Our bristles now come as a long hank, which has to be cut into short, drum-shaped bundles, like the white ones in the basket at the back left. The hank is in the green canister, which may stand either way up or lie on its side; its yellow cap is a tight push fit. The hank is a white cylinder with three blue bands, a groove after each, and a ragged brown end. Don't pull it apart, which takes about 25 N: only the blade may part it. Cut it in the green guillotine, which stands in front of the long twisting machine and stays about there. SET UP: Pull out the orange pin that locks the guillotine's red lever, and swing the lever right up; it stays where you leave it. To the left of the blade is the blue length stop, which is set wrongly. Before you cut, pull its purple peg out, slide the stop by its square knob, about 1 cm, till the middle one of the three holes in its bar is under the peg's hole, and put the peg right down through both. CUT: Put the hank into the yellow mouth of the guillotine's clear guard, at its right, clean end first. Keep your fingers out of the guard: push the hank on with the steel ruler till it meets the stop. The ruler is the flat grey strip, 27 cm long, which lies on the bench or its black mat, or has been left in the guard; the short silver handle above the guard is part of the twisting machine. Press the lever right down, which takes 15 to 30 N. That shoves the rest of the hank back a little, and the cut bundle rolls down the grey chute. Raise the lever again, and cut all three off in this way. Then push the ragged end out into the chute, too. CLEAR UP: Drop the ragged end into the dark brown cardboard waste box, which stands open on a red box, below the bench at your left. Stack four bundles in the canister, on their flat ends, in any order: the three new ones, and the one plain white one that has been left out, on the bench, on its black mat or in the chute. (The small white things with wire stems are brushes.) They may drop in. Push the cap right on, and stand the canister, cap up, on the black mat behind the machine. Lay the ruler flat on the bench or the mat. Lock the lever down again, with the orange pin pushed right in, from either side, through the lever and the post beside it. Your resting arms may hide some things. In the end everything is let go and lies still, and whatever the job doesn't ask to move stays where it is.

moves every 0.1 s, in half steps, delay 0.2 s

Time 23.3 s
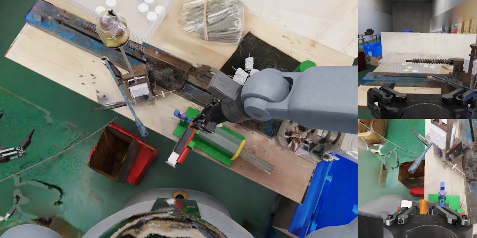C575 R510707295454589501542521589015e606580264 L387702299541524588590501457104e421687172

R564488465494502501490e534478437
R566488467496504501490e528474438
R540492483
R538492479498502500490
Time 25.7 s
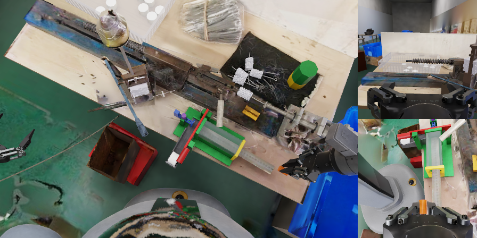C575 R571714264457590502549522584015e622571217 L387702299541524588590501457104e421687172

R517566488512502498490
R516574486512504498490
R507544489506502499490
R509544491506502499490
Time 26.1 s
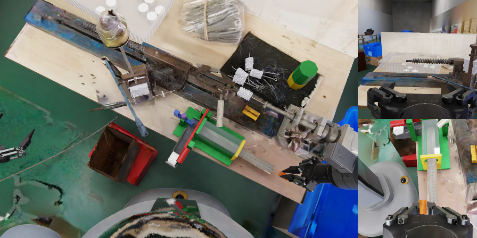C575 R574727262458590510550514585015e626579216 L387702299541524588590501457104e421687172

R513558494512500496490
R516574484512502498490
R509544489508502499490
R511542489506502499490
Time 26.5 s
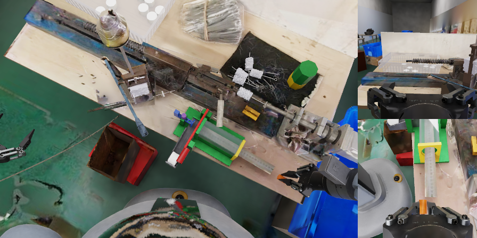C575 R576738260460590516551507586015e630588214 L387702299541524588590501457104e421687172

R509548495510500499490
R511552489508502499490
R509542491506502499490
R507534493506502499490
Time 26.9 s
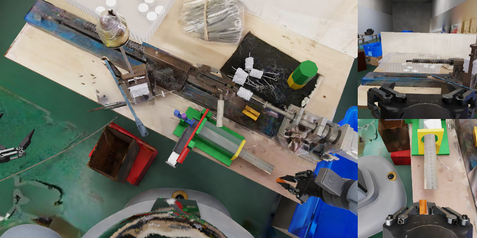C575 R578746259461589521551502586015e632597212 L387702299541524588590501457104e421687172

R503518496
R502514498
R498516500
R498518500
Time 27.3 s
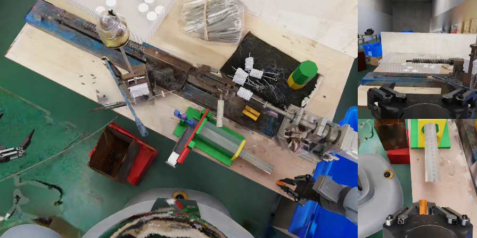C575 R579751258461589524552500585015e633602209 L387702299541524588590501457104e421687172

R498516500
R500514500
R500514500
R500516500
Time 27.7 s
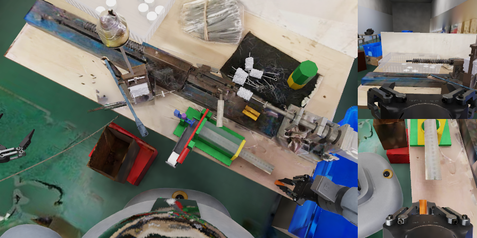C575 R579754258461589524552500585015e634606207 L387702299541524588590501457104e421687172

R498510500
R498504500
hold
hold
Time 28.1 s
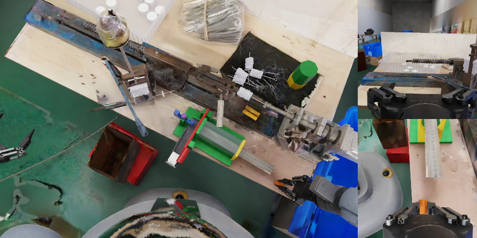C575 R580756258461589524552500585015e634609206 L387702299541524588590501457104e421687172

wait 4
R503502504
R505504507
R505502507500500500519
R503502506502500498519
R503500504502500498515
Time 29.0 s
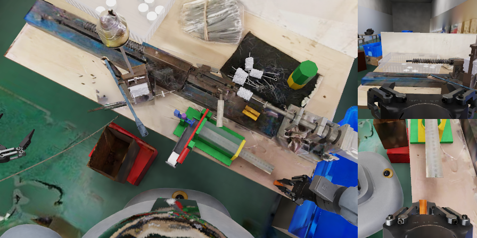C575 R579756258461589523552500585017e634609206 L387702299541524588590501457104e421687172

R498498502500500500505
hold
hold
hold
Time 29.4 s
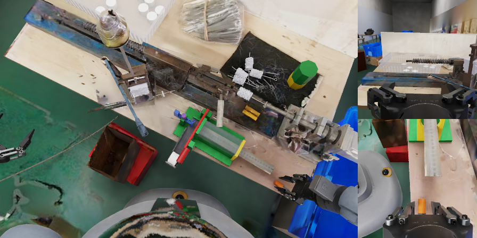C575 R580757258462589524552500586032e634607207 L387702299541524588590501457104e421687172

R511472494
R522446487
R520420483496508503500
R506406483493516505500
R500398488493516505505
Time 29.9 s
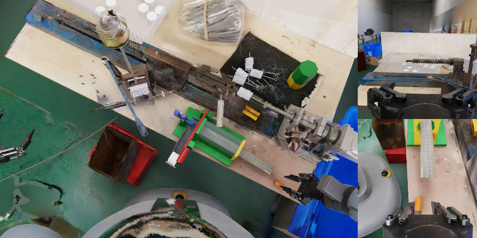C575 R583747258461589525555500584032e631595212 L387702299541524588590501457104e421687172

R497398492493516505505
R490414499490512503506
R481426507490506499500
R466448519487498494505
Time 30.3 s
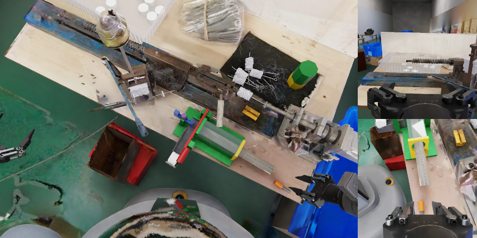C575 R583727257462589524564507576037e623574220 L387702299541524588590501457104e421687172

R456462530487492490500
R443480540486486488505
R441496542484482484500e502518544
R452502531489486491500e505520540
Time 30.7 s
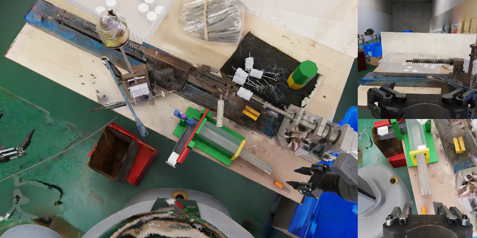C575 R577720263468594514562509578042e618566224 L387702299541524588590501457104e421687172

R453514526491488489500
R454526530488488483500
R456520530492490489500
R465532525496494486500
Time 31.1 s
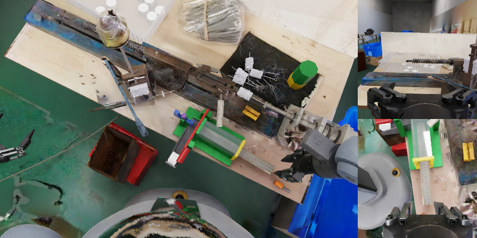C575 R567722269478597503556510582044e618571234 L387702299541524588590501457104e421687172

R469546522498494482500
R462546519496492484500e444522622
R472540514496494486500e432510612
R482534515500496488500
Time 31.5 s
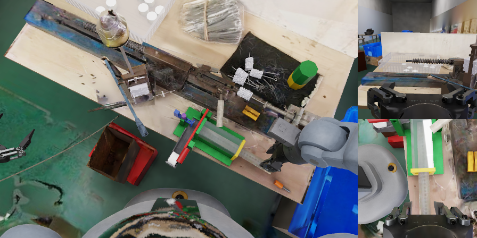C575 R560729274488599500554506584044e615579251 L387702299541524588590501457104e421687172

R485530510501498492500
R489524506499498494500e451506555
R491518507499498494500e447496553
R497516506499498494500
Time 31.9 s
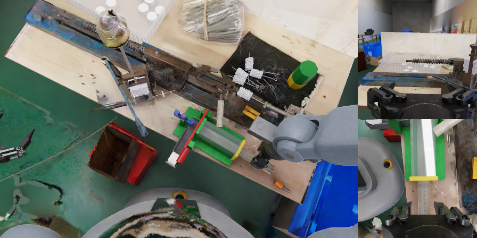C575 R556734277494600501553503585044e606581265 L387702299541524588590501457104e421687172

R495514505499500496500
R495512505499500496500e467502528
R494512503499498496500e460500532
R497514504501498494500
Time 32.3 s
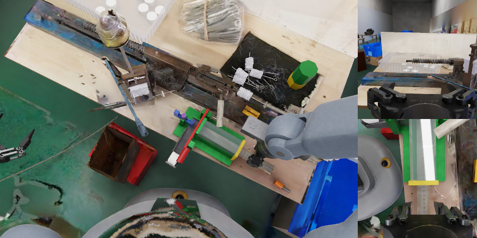C575 R555737278497600500553501585044e599581272 L387702299541524588590501457104e421687172

R500510502
R498504500
hold
hold
